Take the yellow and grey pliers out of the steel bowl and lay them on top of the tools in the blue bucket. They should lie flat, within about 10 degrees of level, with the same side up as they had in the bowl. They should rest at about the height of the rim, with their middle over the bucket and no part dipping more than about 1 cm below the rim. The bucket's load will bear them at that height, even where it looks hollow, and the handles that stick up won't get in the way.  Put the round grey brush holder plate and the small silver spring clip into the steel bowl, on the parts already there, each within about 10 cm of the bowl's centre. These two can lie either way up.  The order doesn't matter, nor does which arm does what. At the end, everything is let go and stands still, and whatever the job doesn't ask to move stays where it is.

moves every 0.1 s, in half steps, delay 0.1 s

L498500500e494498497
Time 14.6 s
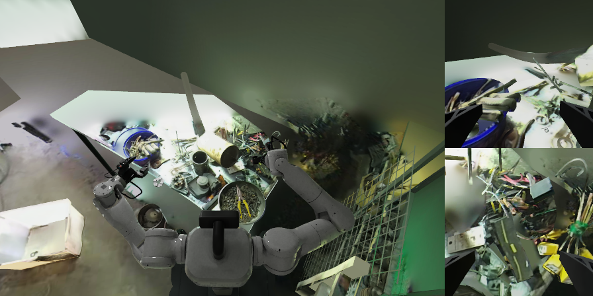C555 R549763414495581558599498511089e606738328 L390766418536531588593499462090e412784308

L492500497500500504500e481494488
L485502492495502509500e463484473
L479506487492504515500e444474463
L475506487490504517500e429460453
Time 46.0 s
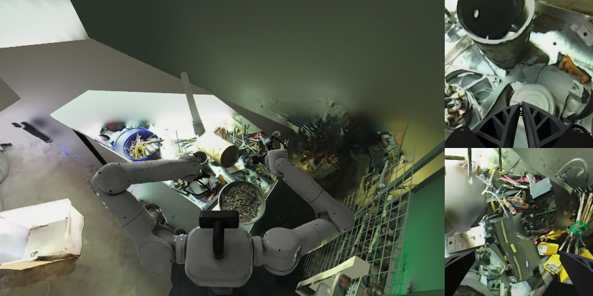C555 R549763414495581558599498511089e606738328 L465784401507594533597501477012e403679344

L569502462498508498490
L569502464500508498490
L569502466500508500490
L569502466500510500490
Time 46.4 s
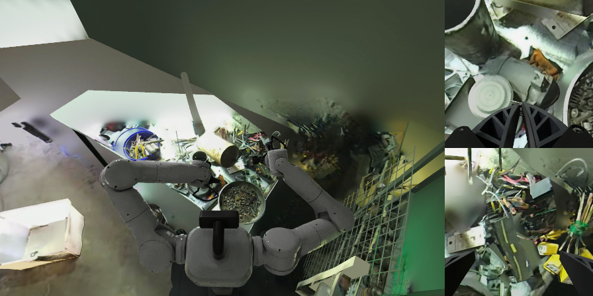C555 R549763414495581558599498511089e606738328 L476784395509594533596500474012e408679348

L570502468500510500490e534522534
L570502468500508500490e532532538
L575506467498506498490
L572506470498508500490
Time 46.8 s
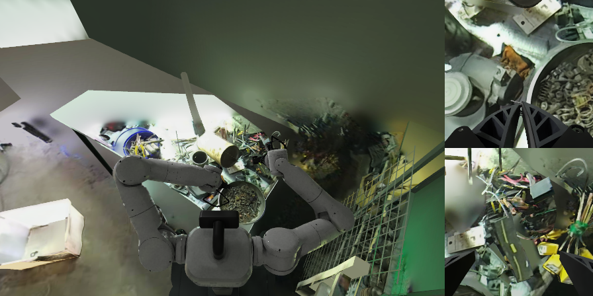C555 R549763414495581558599498511089e606738328 L491784387511594533595500468012e416682355

L570510472500508500490e546534536
L570514472500508498490e542548539
L571528466498508498490
L566532470498506500490
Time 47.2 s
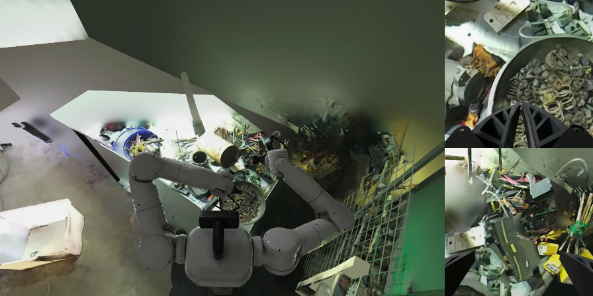C555 R549763414495581558599498511089e606738328 L504787382512594532593500464012e426688361

L560540471498508500490e553554531
L555544474500508498490e545560530
L535534478
L526530483
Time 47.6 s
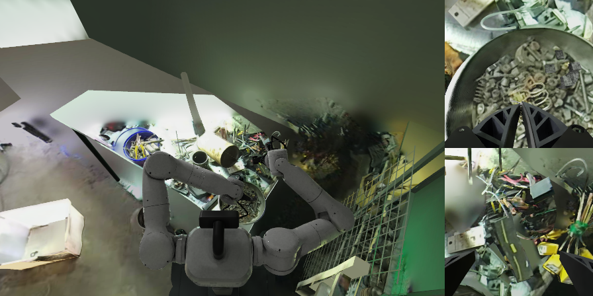C555 R549763414495581558599498511089e606738328 L514794377514594532591500459012e436696366

L525532491500502500490
L522534487
L517526490498504500490
L513522493
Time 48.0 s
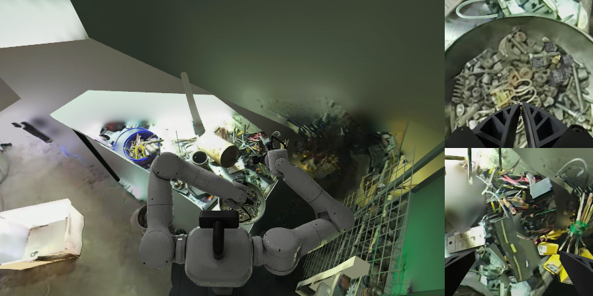C555 R549763414495581558599498511089e606738328 L519800375514594531591500458012e441699368

L509520495
L509518495
L508514497
L508512497500502500490
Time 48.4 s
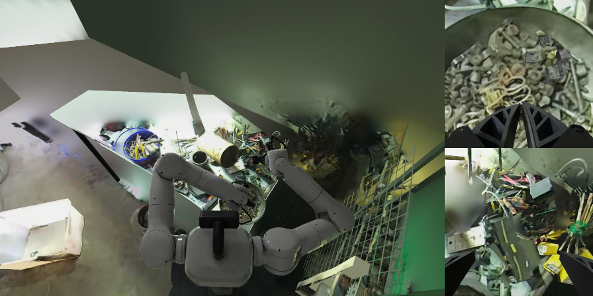C555 R549763414495581558599498511089e606738328 L520803374514594530590500457012e443702368

L508512497
L506514497
L506512499
L504506498e510494497
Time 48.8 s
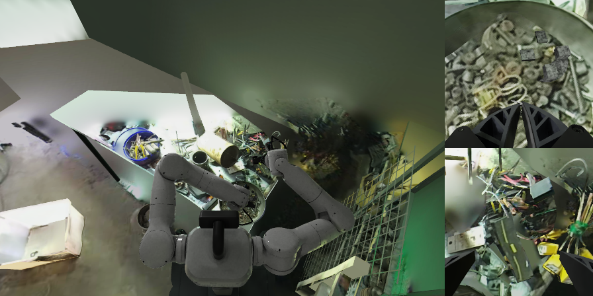C555 R549763414495581558599498511089e606738328 L521805373514594530590500456012e445703368

L504502500e506492497
hold
hold
hold
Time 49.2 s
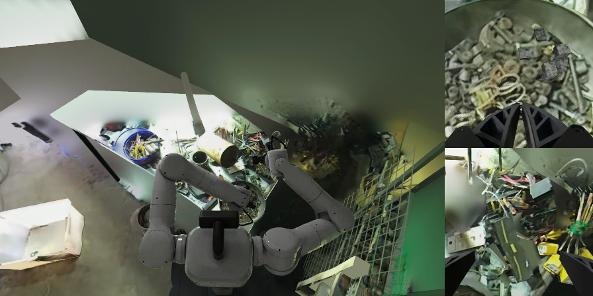C555 R549763414495581558599498511089e606738328 L521806373515594530590500456011e446702368

L502500502502500498514
L502500500502500498514
L500500498500502500511
hold
hold
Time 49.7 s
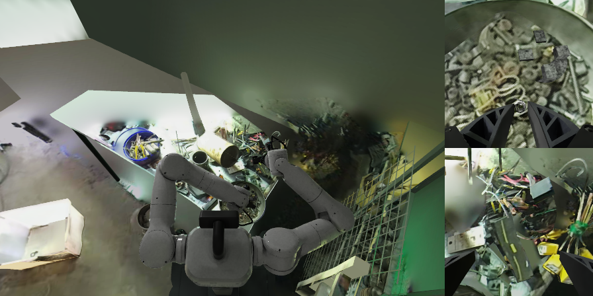C555 R549763414495581558599498511089e606738328 L521806373515594531590500456024e446702368

hold
hold
L500486500
L500472500
L502444500500500500507
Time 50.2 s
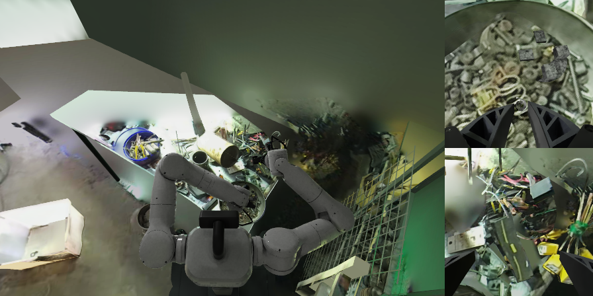C555 R549763414495581558599498511089e606738328 L521805373515594530589500455024e446702368

L502426500500500500507
L506406503502500498533
L504394502502500498530
L504430502500500496517e474484495
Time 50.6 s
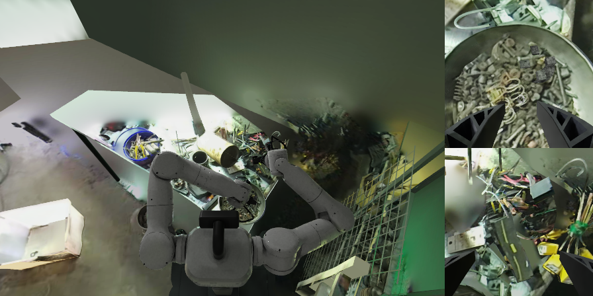C555 R549763414495581558599498511089e606738328 L521790373514594530589501455050e442694366

L503474504e486506502
hold
L502500496
hold
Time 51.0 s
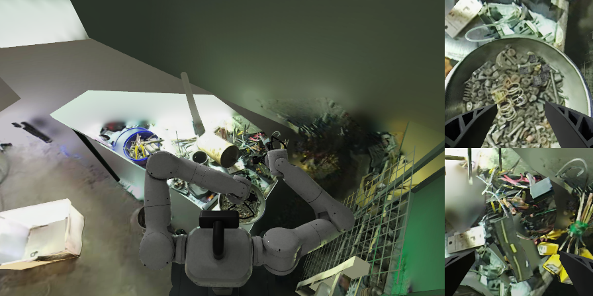C555 R549763414495581558599498511089e606738328 L521784374515594530590500455059e438692365

hold
hold
hold
hold
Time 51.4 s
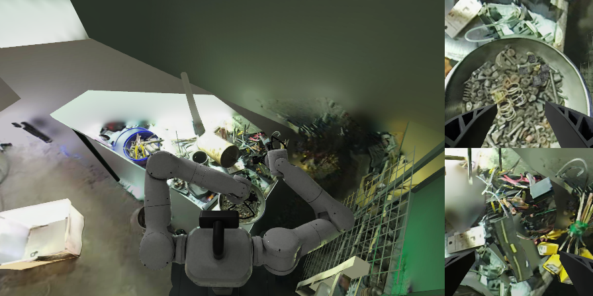C555 R549763414495581558599498511089e606738328 L521783374516594530589500455059e438692365

hold
hold
hold
hold
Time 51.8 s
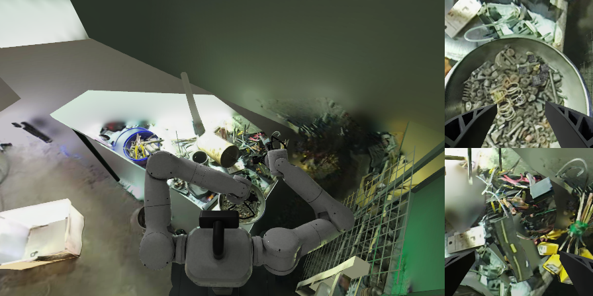C555 R549763414495581558599498511089e606738328 L522783373516594530589499455059e438692365

hold
hold
hold
hold
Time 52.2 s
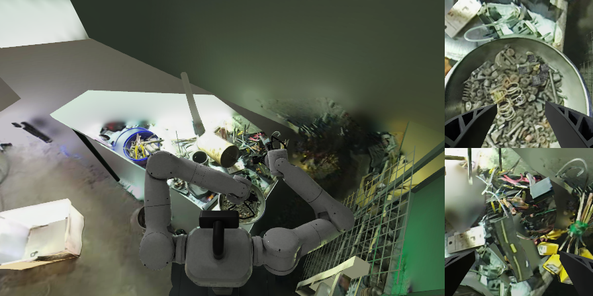C555 R549763414495581558599498511089e606738328 L522783373516594530589499455059e438692365

done
